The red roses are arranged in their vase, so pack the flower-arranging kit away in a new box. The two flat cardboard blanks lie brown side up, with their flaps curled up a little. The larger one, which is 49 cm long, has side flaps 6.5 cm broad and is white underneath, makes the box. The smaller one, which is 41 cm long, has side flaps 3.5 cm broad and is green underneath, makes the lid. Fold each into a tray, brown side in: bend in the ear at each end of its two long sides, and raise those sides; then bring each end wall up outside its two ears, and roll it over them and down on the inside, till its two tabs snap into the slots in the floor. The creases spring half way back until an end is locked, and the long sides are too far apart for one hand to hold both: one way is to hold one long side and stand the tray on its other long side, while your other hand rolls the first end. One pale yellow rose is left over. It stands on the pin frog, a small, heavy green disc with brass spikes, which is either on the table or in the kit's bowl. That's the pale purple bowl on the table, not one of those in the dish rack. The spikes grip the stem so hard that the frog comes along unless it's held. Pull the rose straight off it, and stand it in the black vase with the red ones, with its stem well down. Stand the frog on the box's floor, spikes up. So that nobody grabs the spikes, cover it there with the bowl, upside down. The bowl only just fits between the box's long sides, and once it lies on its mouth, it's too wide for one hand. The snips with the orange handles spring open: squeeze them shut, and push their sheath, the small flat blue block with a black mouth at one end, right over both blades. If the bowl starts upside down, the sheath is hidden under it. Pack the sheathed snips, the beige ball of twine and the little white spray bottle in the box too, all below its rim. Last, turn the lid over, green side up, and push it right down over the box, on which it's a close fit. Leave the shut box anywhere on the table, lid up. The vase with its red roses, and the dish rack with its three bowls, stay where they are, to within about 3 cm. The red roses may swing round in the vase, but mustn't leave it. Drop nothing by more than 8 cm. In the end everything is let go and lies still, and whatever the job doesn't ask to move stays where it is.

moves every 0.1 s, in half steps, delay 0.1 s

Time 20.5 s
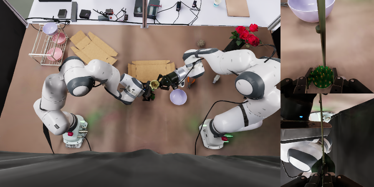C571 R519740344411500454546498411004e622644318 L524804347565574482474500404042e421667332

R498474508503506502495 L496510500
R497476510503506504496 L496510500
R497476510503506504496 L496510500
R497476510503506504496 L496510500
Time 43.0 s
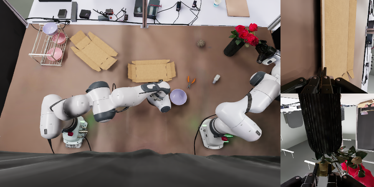C571 R719751445418479553447491415019e695719337 L538803384498555584499416555004e446694307

hold
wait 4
L487472499493488501497
L474444497487476499497
L472436496487474499497
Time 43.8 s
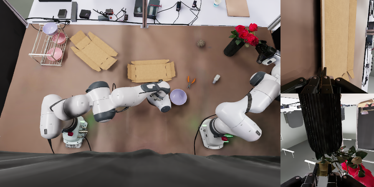C571 R719751445418479553447491416019e695719337 L537802384496555583497417555004e446693307

L478432494486466497497
L479442493484458496497
L481452494484452496497
L488458498485448494497
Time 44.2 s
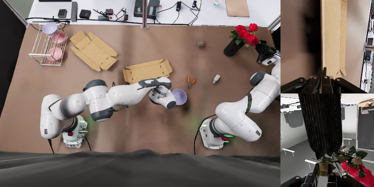C571 R719751445418478554447491416019e695719337 L532791383481560578486420558004e444688307

L490458501484448491497
L495460504484448488497
R509472489503504490500 L498470508485454489497
R520448477507510483500 L500476509486460488497
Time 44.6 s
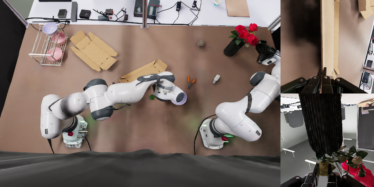C571 R719751445418479554447491416019e695717337 L527782381463566566468425558004e445690309

R528428466511512476500 L501482510488464489497
R523440467507510479500 L504492509491472491497
R515440458503508474500 L502488508492472489497
R504446452500506470500 L502486505492470486497
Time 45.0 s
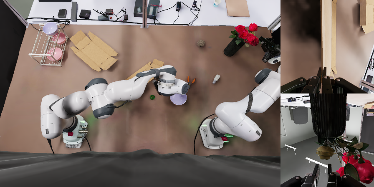C571 R725740443421481558441499419019e695706336 L525777381455570555457429555004e445693311

R500444447501506466500 L497478505493466484497
R495456456498504471500 L501482507494472485497
R488452452496504470500 L500480509494470485497
R483452449495502468500 L496480507494468483497
